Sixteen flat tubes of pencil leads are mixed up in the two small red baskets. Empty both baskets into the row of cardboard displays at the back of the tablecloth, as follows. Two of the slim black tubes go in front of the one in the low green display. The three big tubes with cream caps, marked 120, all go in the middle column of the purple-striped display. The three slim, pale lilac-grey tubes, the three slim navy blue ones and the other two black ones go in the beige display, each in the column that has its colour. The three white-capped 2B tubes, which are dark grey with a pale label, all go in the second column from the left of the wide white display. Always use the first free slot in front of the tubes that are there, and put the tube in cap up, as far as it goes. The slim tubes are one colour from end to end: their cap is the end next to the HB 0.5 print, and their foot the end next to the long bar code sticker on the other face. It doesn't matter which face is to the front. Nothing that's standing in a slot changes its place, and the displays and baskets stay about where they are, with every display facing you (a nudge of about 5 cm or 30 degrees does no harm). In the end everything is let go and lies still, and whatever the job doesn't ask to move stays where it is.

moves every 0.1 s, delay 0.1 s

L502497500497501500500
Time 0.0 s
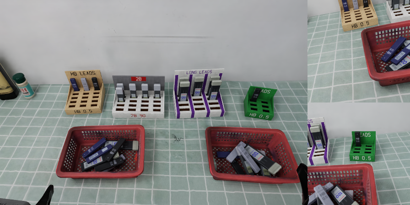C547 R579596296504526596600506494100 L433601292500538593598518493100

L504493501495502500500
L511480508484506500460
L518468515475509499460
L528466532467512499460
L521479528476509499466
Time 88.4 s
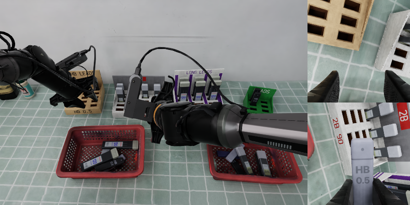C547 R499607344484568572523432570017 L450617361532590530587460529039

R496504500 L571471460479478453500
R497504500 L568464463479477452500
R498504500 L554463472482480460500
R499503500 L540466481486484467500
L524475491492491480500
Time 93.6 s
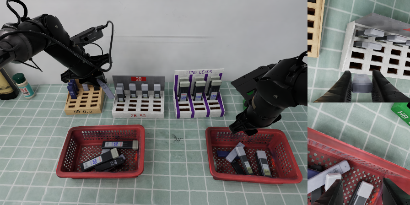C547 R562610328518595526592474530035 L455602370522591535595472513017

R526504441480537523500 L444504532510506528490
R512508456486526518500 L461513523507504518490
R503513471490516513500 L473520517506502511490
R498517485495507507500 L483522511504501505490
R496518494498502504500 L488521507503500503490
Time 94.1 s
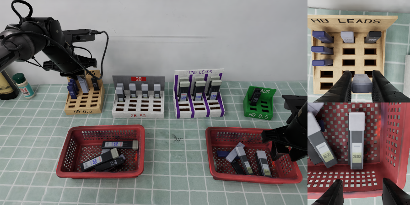C547 R571613309501600499600499491035 L438606379498591542600500505017

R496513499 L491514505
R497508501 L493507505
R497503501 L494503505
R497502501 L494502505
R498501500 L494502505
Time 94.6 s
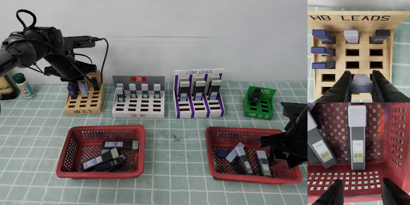C547 R571617308499600498599501490035 L437610379497590543600501504017

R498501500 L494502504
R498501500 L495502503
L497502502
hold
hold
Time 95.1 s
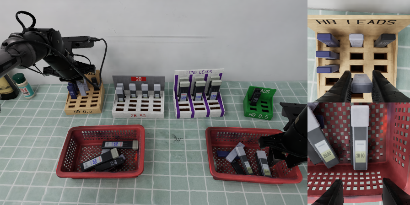C547 R570617308498600498600502490035 L436611380496590544600502505017

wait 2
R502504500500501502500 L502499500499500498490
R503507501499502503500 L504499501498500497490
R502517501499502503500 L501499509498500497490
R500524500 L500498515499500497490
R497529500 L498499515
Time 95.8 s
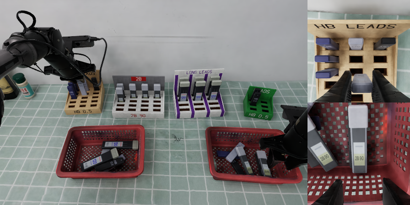C547 R571621308495600497599504489035 L435611382497590544600501504017

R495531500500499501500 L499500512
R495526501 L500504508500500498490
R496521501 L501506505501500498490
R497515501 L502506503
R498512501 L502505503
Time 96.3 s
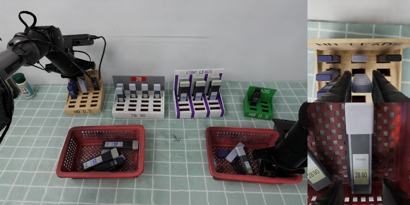C547 R570632308494600496599505489035 L434613387498590544600500504017

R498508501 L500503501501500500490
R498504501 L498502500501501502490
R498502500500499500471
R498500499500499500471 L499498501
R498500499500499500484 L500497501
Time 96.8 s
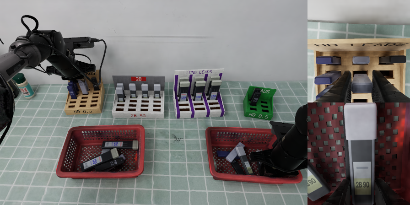C547 R570634308494600496599505489022 L434615387498589545600501503017

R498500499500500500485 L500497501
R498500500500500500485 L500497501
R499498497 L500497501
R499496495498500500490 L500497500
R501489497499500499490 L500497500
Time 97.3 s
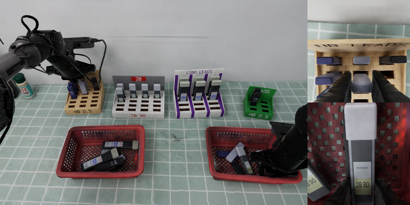C547 R570634308494600496599505489022 L434615387498589545600501503017

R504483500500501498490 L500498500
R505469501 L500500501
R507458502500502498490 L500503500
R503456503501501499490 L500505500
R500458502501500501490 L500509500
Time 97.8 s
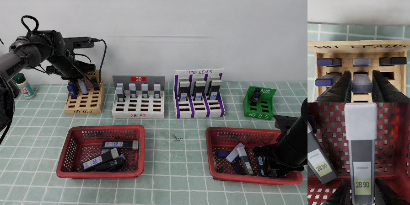C547 R570628308495600496599505489022 L434615387497589545600501503017

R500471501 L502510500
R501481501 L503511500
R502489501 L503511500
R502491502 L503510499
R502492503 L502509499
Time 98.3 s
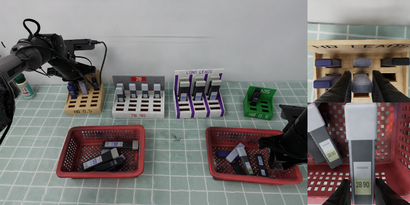C547 R569618308494600496599505490022 L434617388497589546600501503017

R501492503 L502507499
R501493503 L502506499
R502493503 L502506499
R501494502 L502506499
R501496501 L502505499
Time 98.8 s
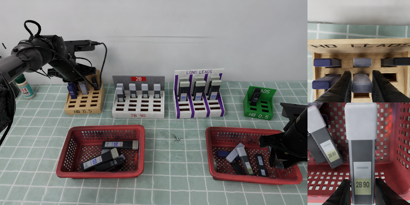C547 R570617308494600497599505489022 L434618388497589546600501503017

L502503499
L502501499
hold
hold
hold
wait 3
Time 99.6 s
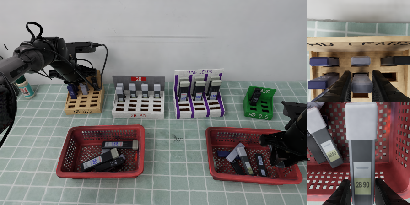C547 R570616309494600497599506489022 L434619387497589546600502503017

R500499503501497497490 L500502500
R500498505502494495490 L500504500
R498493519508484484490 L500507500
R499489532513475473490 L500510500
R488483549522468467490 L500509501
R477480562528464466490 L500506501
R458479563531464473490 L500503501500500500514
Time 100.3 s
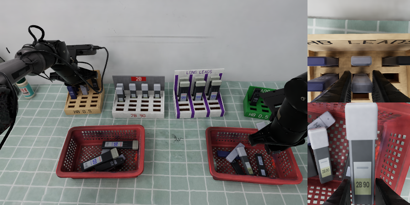C547 R568612318521597515596477518022 L434622387497589545600502503017

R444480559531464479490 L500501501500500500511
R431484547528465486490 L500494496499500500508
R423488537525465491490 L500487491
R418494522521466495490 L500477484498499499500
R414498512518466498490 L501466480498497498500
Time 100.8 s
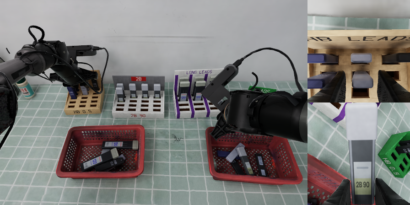C547 R546607338524575562568442544022 L434621386497589545600502503027

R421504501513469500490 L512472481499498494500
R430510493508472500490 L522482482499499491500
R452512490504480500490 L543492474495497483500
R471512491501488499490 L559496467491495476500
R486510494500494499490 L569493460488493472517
